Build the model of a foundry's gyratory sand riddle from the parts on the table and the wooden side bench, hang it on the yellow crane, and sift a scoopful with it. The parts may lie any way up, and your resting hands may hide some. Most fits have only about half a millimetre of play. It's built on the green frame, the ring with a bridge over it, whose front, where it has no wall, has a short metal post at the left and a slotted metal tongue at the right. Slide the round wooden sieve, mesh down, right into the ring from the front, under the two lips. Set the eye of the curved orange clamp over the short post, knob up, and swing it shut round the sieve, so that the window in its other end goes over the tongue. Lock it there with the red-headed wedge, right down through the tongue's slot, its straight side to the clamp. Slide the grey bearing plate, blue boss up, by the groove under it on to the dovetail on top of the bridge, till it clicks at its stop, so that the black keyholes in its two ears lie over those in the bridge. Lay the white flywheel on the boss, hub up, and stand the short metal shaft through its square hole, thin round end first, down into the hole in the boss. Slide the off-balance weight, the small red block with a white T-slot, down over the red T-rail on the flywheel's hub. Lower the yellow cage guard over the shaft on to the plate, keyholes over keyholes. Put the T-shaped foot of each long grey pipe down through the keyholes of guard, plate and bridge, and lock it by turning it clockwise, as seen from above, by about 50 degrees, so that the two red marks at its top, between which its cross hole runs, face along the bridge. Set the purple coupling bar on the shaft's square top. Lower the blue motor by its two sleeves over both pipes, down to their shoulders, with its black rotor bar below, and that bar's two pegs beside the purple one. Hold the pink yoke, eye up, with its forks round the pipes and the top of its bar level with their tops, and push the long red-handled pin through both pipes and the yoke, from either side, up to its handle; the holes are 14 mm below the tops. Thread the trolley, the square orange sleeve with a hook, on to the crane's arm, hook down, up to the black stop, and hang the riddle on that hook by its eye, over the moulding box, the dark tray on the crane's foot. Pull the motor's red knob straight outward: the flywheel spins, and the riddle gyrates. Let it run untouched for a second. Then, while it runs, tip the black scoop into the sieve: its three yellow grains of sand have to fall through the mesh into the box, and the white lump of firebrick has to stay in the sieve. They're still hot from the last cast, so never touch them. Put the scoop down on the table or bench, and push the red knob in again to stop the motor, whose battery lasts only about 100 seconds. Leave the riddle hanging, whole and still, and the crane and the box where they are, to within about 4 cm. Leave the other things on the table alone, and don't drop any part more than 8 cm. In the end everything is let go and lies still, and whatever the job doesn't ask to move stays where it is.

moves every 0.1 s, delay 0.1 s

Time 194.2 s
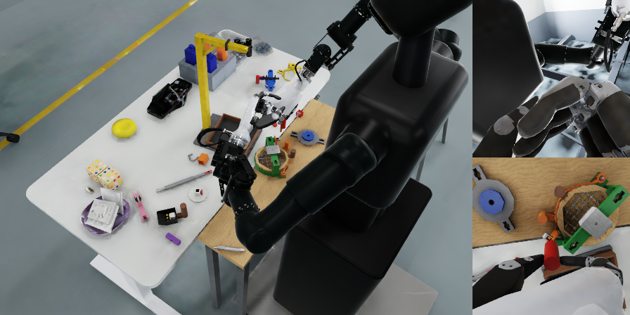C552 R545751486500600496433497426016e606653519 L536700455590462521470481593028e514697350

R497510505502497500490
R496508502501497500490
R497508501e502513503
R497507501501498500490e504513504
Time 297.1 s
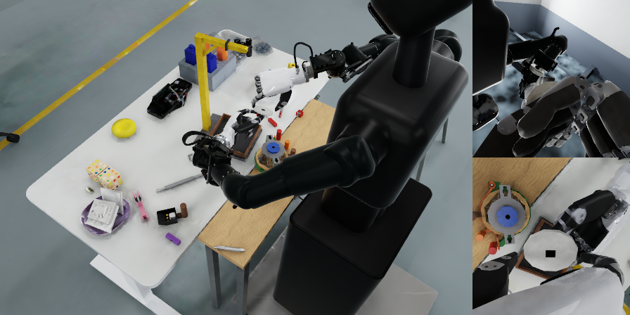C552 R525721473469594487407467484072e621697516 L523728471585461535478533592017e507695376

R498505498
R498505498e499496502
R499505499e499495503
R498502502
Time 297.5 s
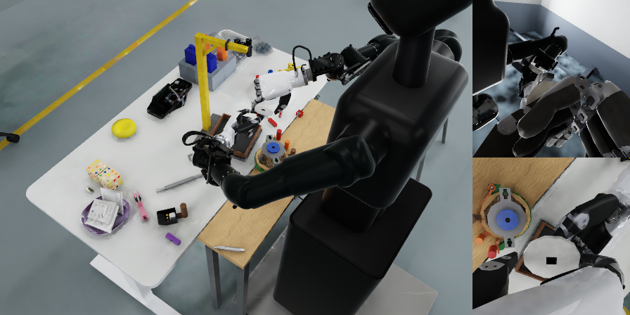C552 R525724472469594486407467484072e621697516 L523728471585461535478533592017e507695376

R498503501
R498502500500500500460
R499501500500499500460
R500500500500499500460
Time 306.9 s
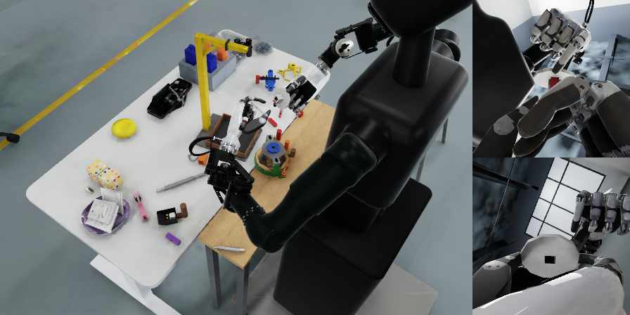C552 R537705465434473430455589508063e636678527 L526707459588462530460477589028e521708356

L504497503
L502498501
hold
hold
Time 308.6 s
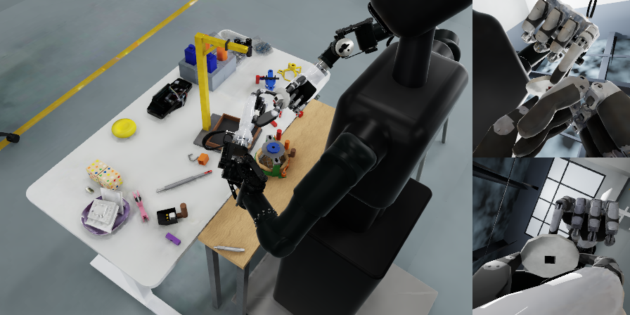C552 R537705465434473430455589508063e636678527 L534703462587461531458476588023e527712355

L501501500500500500486
L501501500500500500486
L500501500500500500486
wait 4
R500501500500500500519
R499501500500500499519
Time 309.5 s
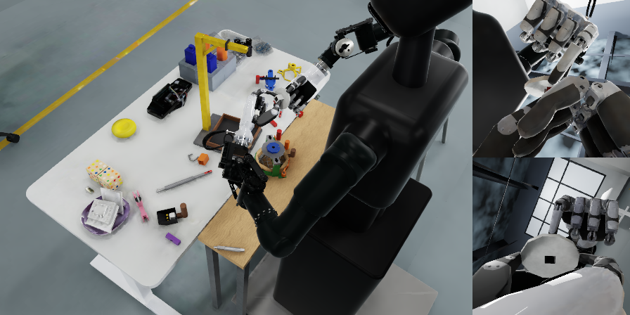C552 R537705465435473430455589508063e636678527 L534703462587461531458476587018e528713355

R502502502500500499515
R505501503500499500505
R507503505
R506504505
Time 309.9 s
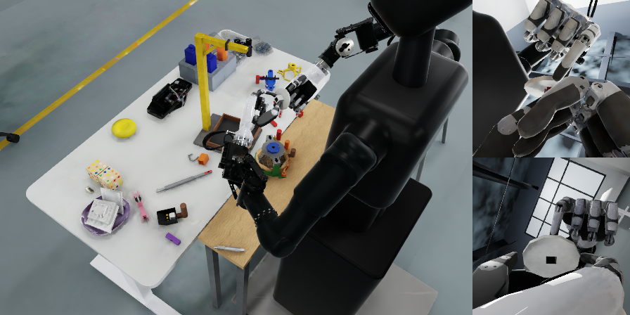C552 R537705466435473429455589508072e637677527 L535703462587461531458476588018e528713355

R506504505e505492501
R505503504e504492502
R503499504
R503501503
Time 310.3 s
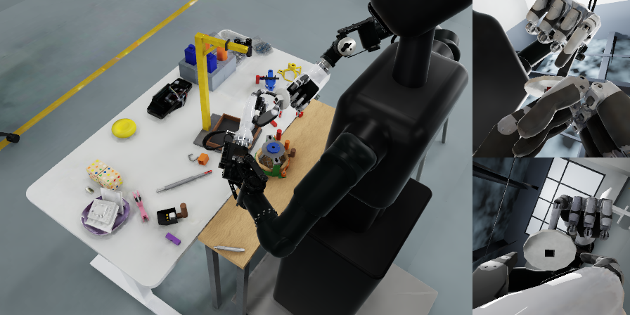C552 R539706468434473430455589508072e640675527 L535703462587461531458476588018e528713355

R504502503
R504503503
R504503503
R504503503
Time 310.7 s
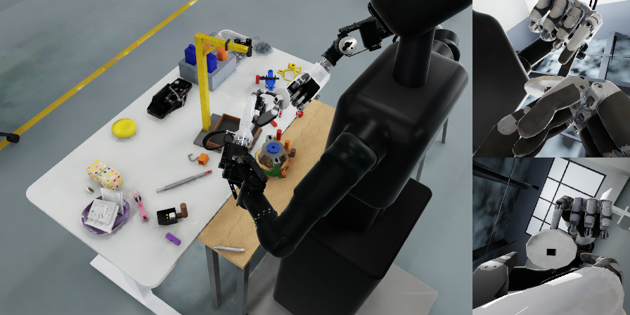C552 R540706470435473429454589508072e641675527 L534703462587461531458476588018e528713355

R504504503
R504504503
R504503502
R505503502
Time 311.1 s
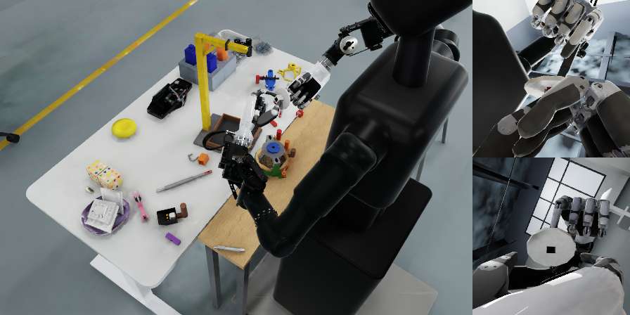C552 R541706471435473430454589508072e642674527 L534703462587461531458476588018e528713355

R505503502e502493501
R505503502e502493501
R501499502
hold
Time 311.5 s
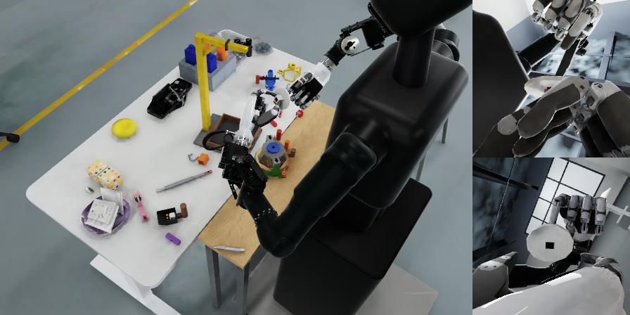C552 R543707472434473430455589508072e643672527 L534703462587461531458476588018e527712355

hold
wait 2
L495503493498502507490
L489506487496504514490
L485507485495505517490
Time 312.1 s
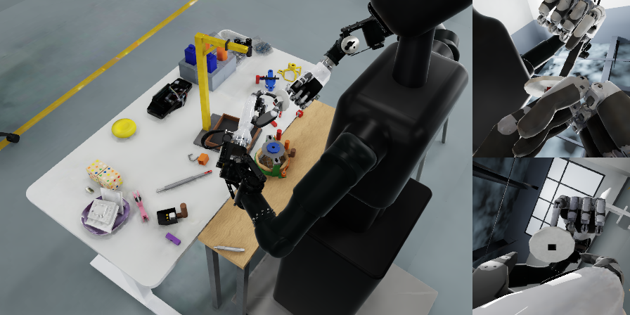C552 R543707472434473430455589508072e643672527 L534704461590467529462475589018e525711354

L486508486494505517490
L487510489494504517490
L488511490495504517490
L491515492495505517490
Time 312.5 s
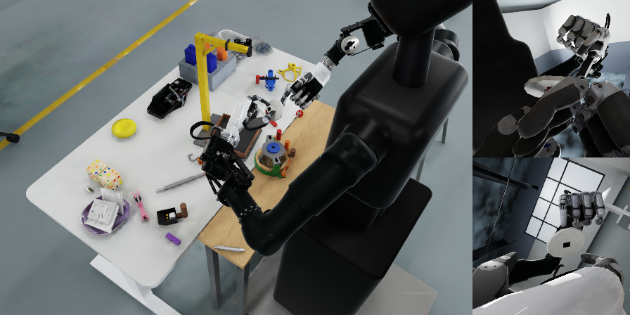C552 R543708472434473429455589508072e643672527 L528708455597493524475474593018e518703352

L493517495494505517490
L496520498494505517490
L498522500495505517490
L501526504495505516490
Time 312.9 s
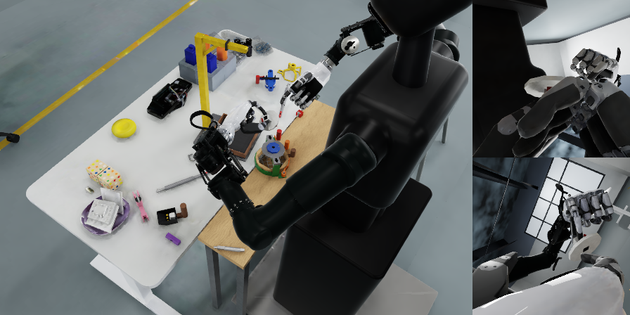C552 R543708472435473429455589508072e643672527 L526716454597519517488478597018e513698354

L503529507495505516490
L506531511495505516490
L508532512495505515490
L507521509497503509490
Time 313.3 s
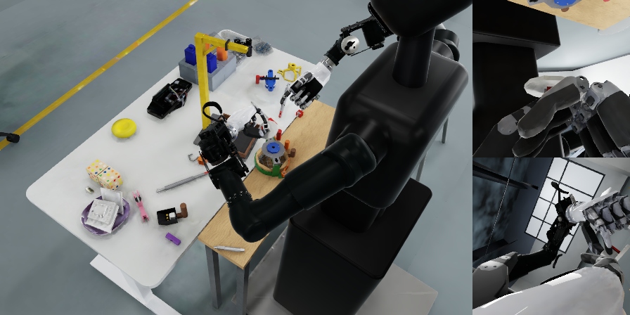C552 R543708472435473429455589508072e643672527 L527728456590543507499484599018e511698358

L508521510498503509490
L508528512497503512490
L510526512497504510490
L511525512497504509490e497500517
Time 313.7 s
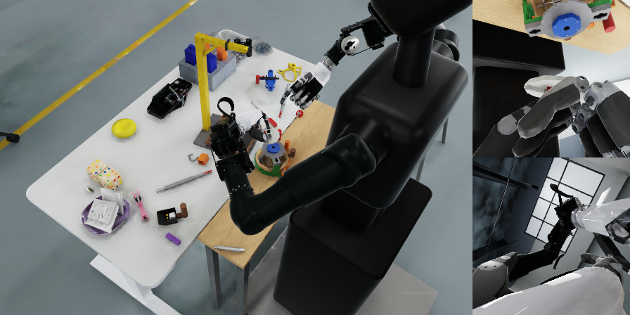C552 R543708472435473429455589508072e643672527 L530739461582557501506489599018e510699364

L510528514496503510490e498501519
L510527513497503510490
L507517509498502506490
L506514506498502505490
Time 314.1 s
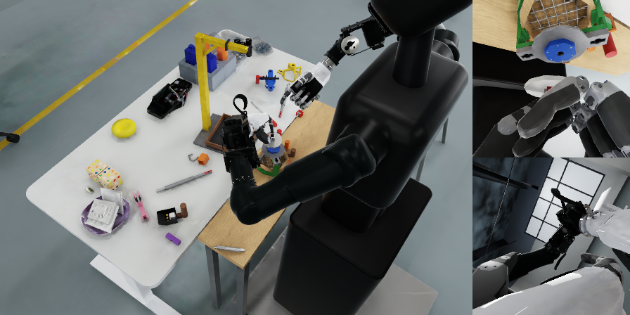C552 R543708472435473429455589508072e643672527 L534749465574567495511495599018e510700370

L505515506498502506490
L506514506499501504490
L503511505
L502511502499500501490
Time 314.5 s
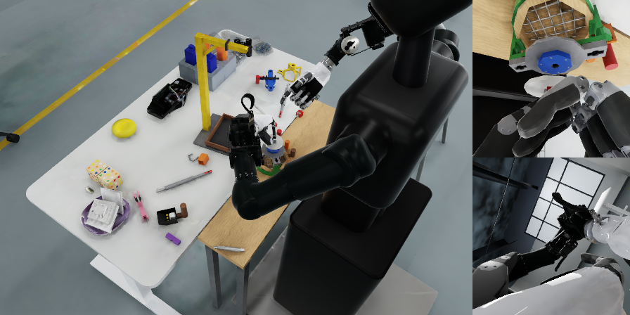C552 R543708472435473429455589508073e643672527 L536754468570571493513497599018e511701374

L501510500
L501507500
L501507500
L502508500
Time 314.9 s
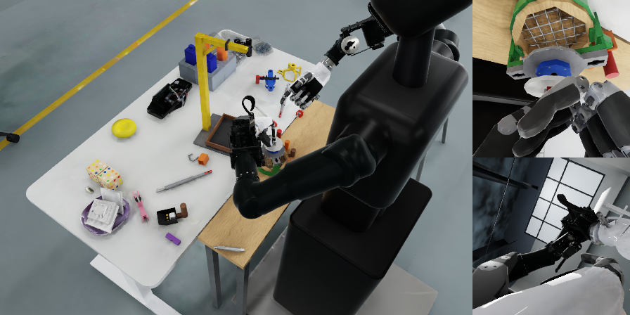C552 R543708472435473429455589508073e643672527 L536757468569572492513498599018e512702375

L502509500
L501506499
L501503499
L501502499
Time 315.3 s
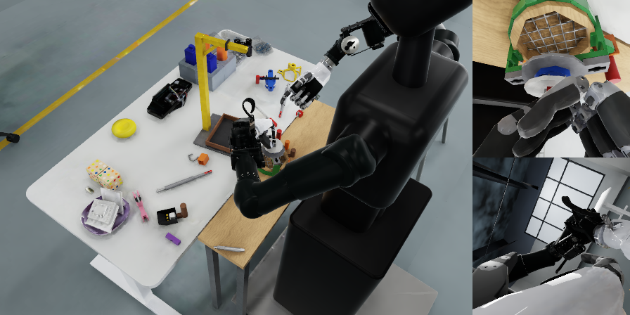C552 R543708472435473429455589508073e643672527 L536759468569572492513498599018e512703376

L501502499
hold
hold
hold
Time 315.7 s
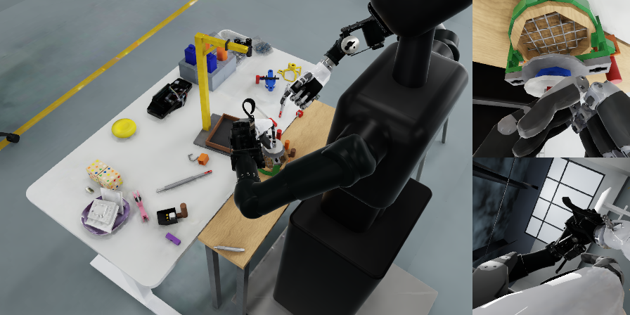C552 R543708472435473429455589508073e643672527 L536760468569572492513498599018e512703376

hold
L501500501499501500490
L501500502497501500490
hold
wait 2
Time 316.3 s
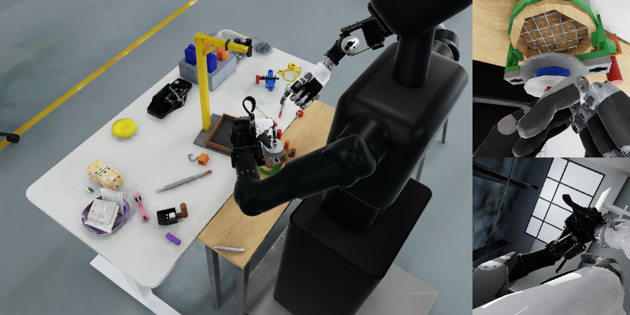C552 R543708472435473429455589508073e643672527 L536760469569572490514501599018e512702377

hold
hold
L499500500
L499500500
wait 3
L500503500
L500506501
L500506501
